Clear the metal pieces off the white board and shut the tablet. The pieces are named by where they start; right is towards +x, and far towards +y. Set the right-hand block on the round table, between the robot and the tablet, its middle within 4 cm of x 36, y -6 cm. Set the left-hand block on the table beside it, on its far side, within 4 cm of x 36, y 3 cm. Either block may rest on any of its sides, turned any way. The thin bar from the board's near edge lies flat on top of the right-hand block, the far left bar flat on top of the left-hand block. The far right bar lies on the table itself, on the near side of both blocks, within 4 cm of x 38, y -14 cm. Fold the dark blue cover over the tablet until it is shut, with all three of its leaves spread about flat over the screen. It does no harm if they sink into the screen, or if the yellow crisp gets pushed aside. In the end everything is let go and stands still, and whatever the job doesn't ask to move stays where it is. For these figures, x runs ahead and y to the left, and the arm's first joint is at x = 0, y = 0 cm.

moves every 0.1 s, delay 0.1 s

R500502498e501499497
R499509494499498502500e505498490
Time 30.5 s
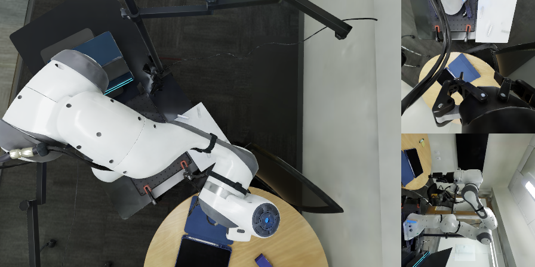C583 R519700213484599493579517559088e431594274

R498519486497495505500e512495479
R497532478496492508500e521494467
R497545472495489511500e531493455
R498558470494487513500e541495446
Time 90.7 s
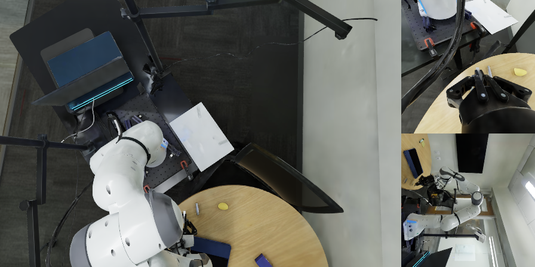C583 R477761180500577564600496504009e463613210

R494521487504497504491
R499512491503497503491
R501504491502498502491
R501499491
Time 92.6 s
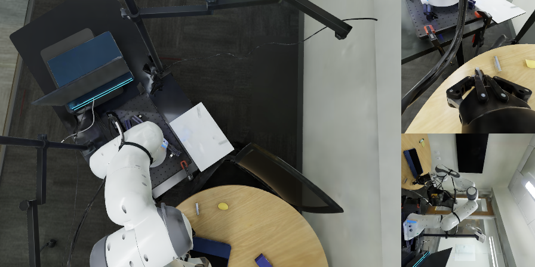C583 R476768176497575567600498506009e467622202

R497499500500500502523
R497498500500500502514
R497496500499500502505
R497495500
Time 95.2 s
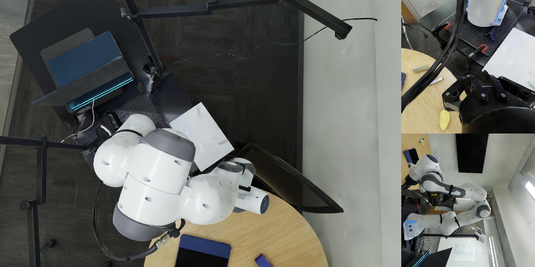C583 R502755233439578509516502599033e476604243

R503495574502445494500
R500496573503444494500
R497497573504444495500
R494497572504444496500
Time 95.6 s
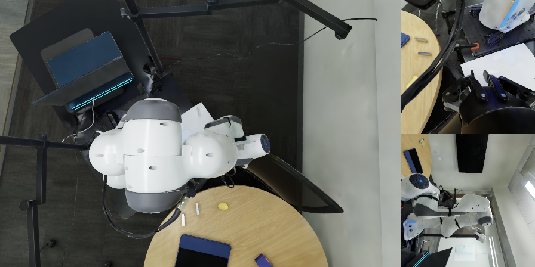C583 R504755256446581477463502593033e475602256

R493498574506442497500
R492500581506442497500
R487500578505443498500
R485501573505445499500
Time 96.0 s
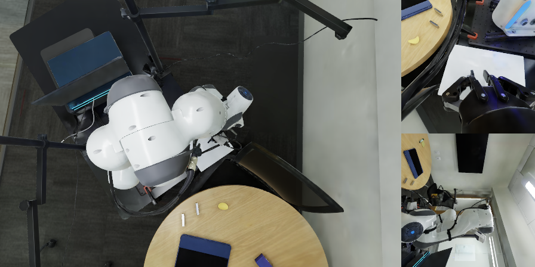C583 R502755280469584455419501559033e471601266

R483501570505446500500
R482503569505448501500
R481505561505454502500
R481506553504460503500
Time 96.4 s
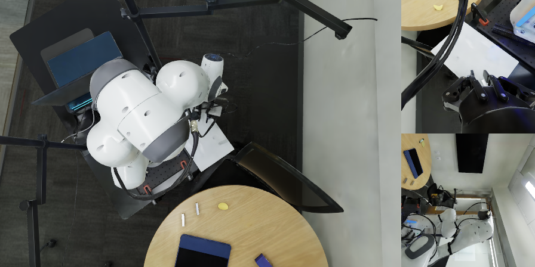C583 R498755299493585448401503517033e468601274

R486506538503470503500
R490506528503478504500
R494505517502487504500
R497505510502492504500
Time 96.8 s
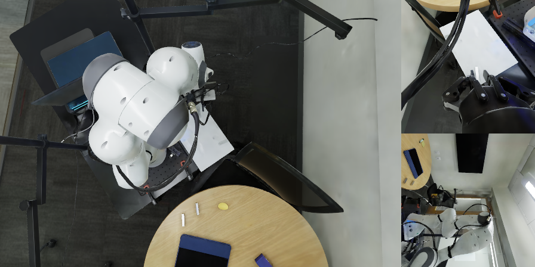C583 R494755310509586450401503487033e467601278

R498504506501495504500
R497504505501496503500
R497503504501496503500
R497503504501496503500
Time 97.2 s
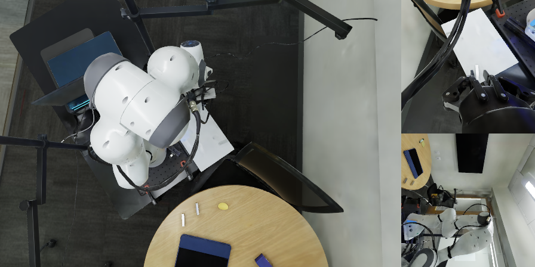C583 R494756311509586450401502486033e467601279

R497503504501496503500
R497503504501496503500
R497503504501497503500
R497503504501497503500
R497503504501497503500
R497503503501497503500
R496503503501497503500
R497503503501497502500
R497502503501497502500
R497502503501498502500
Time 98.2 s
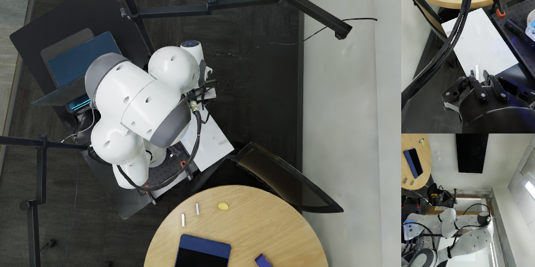C583 R494756311509586450401501485033e468602279

R497502503501498502500
R497502503501498502500
R497502503501498502500
R497502503501498502500
R498502503
R498501502
hold
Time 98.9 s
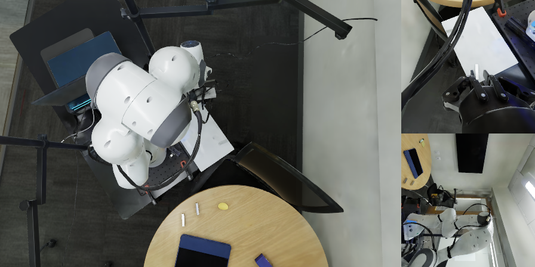C583 R494756312508587451401500483033e468602279

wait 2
R500503497
R500507494
R501514489
R502520485
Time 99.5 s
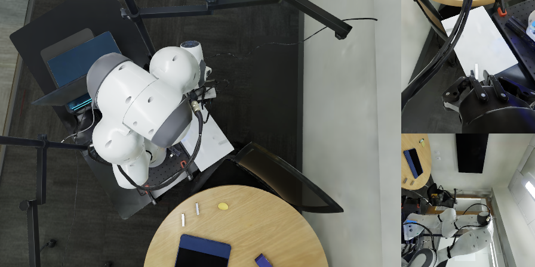C583 R494757312509587451402499482033e469603279

R502522485500501500488
R500521487501502499488
R498516491501503499491
R498511494500503498500
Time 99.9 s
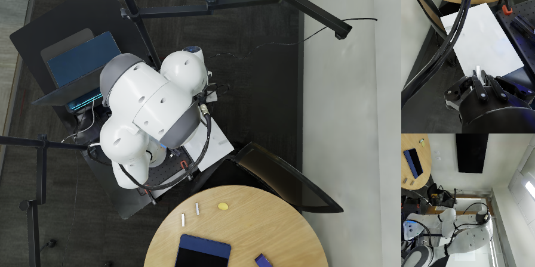C583 R495762309508587451402498480021e473604279

R499507496500503498500
R501505497500502498500
R502504497500502498500
R502503498500502498500
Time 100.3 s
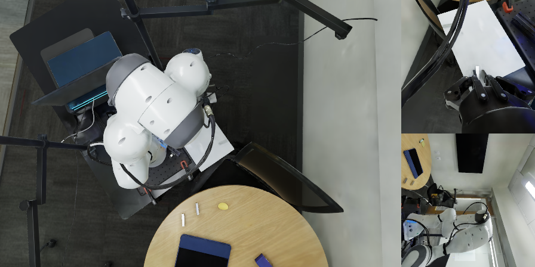C583 R494764308507587451402498481021e475606280

R502503498500503497500
R502503498500503497500
R502502498500502497500
R502502498500502498500
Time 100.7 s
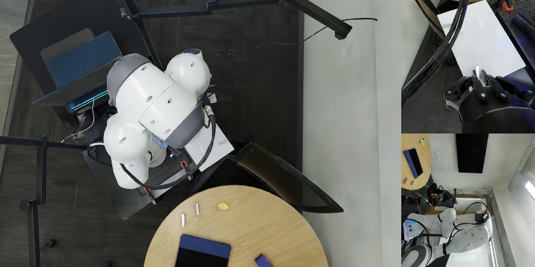C583 R494764308507587451402498481021e475606280

R502502498500502498500
R502502498500502498500
R502502498500502498500
R502502498500502498500
R503503498500502498500
R503503499
R502503500
R501502500
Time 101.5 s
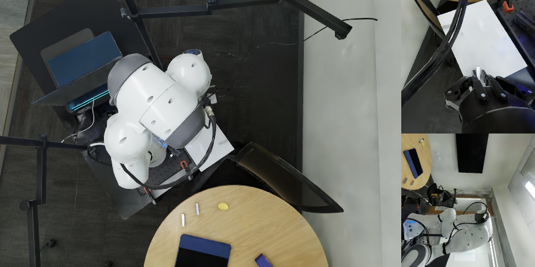C583 R494765308508587451402499482021e476606280

R501502500
R501502500
R501502500
R501502500
R501502500
R501502500
R501502500
R501502500
R501502500
R501502500
R501502500500501499479
R501502500500501499479
R500502500500501499481
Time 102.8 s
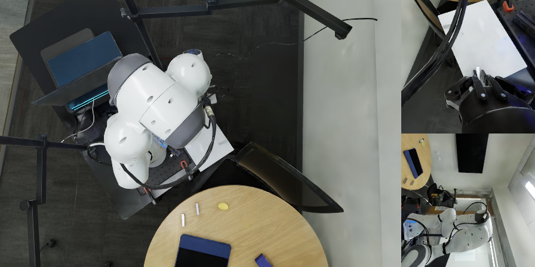C583 R494764308508587451402499482009e476606280

R500502500500501499491
R500502500500501499491
R500502500500501499491
hold
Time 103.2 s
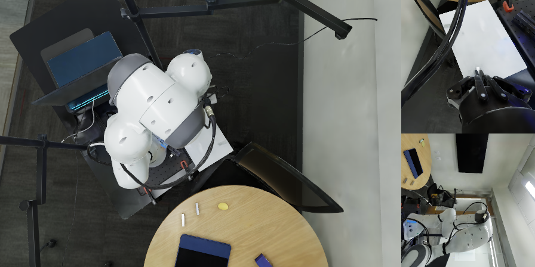C583 R495764308508587451402499482009e476606280

hold
hold
hold
hold
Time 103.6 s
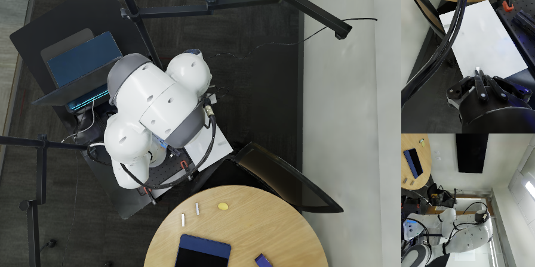C583 R495764308508587451402500483009e475605279

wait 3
R499495502
R499488503
R502474496500508500491
R505461489500515500491
R514461465500529500491
R522466442498539500491
R523475423498547501491
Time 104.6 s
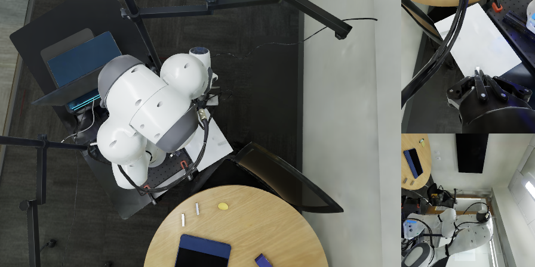C583 R498758304497588452400501508009e472603275

R519483415498552502491
R512487414499554503491
R507488418499555502491
R502489422499555502491
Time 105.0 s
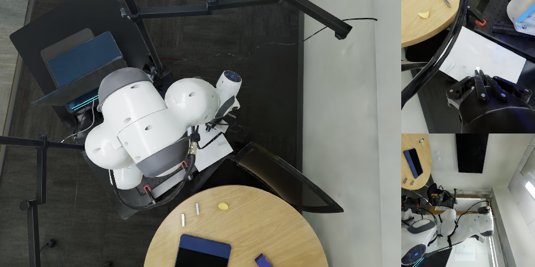C583 R506756283475587458415500552009e470600267

R499489425499556502491
R496489427499557502491
R495489429500558502491
R493489431500558502491
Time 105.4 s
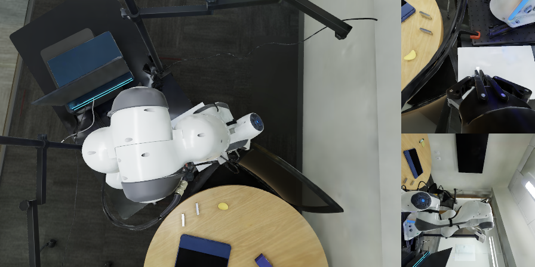C583 R508756259456587477454500589009e472600257

R500500500500500500491
R500500500500500500491
R498501518500489501491
R496500519500495501491
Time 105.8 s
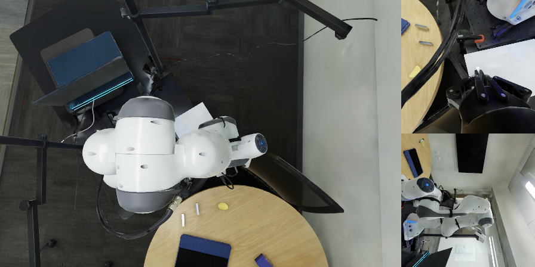C583 R508757253454587482466501594009e472601254

R496498509
R497498502
R497498501
R497498501
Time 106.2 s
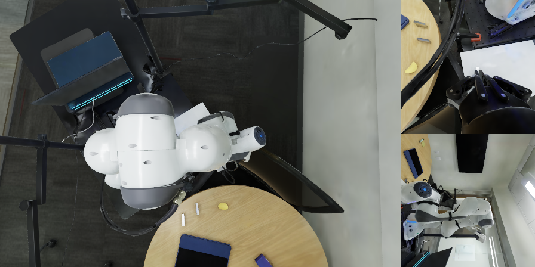C583 R508757255454587482464501593009e473601254

R494496495500504500491
R492494489500507500491
R485490472501516500491
R479485458501525500491
R474482445502534500491
R471479438502540499491
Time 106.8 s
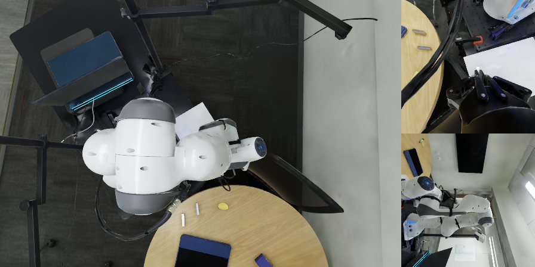C583 R506756247452587488479502598009e471600251

R471482437502547499491
R472486438503552500491
R476491440503556500491
R481495441503559500491
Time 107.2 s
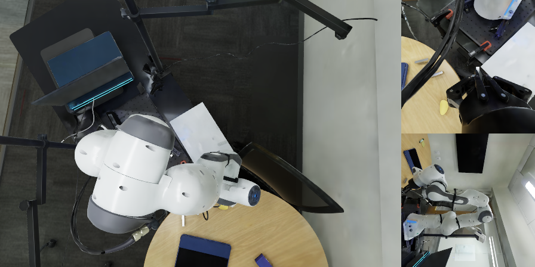C583 R498754222454588514533501595009e466599242

R486498441502561500491
R489501441503562501491
R492505442504561501491
R494508442504560501491
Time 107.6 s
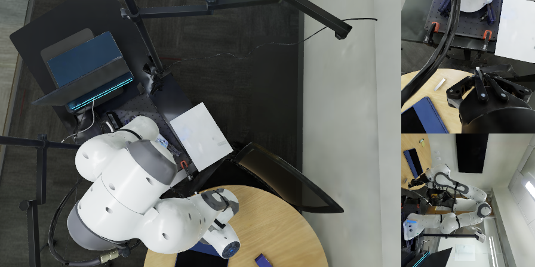C583 R493754202473589537582501558009e463601232

R498521455505548501491
R501533469505536500491
R506534486505521500491
R509532496503512500491
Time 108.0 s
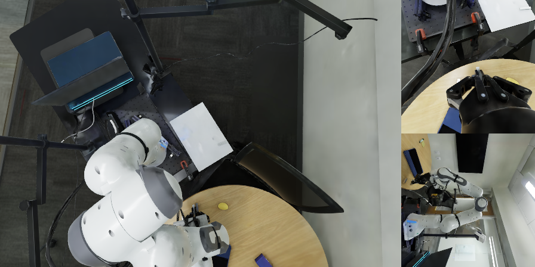C583 R489761189490588547598501520009e465606222

R511521501502506500491
R512510502501504499491
R513502502501503498491
R513497502501503497491
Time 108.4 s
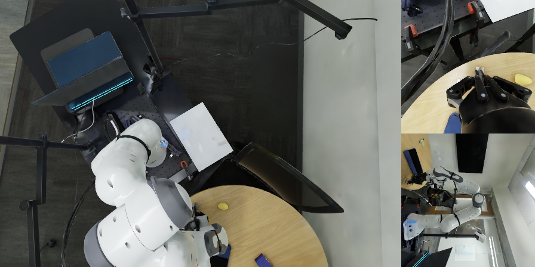C583 R489767189489587548598503517009e468610217

R512497502501503497491
R511497503501503497491
R510497504501503497491
R510497504501503497491
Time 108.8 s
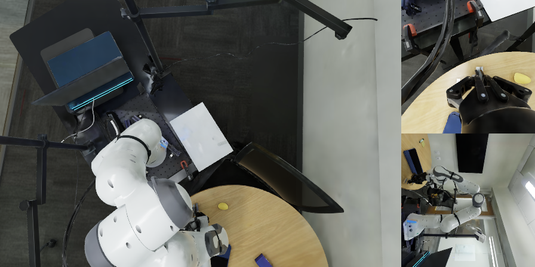C583 R490767188490587547599502517009e469610217

R510497504501503497491
R510497504501502498491
R510497504501502498491
R508497503501502498491
R507497503501502498491
R506497503501502498491
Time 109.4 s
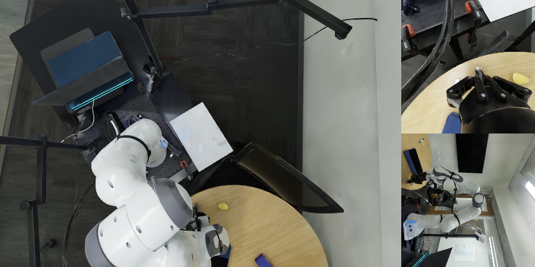C583 R491767188490587548599502516009e469610217

R506497503
R506497503
R506497503
R506497503
R505497502
R503497501
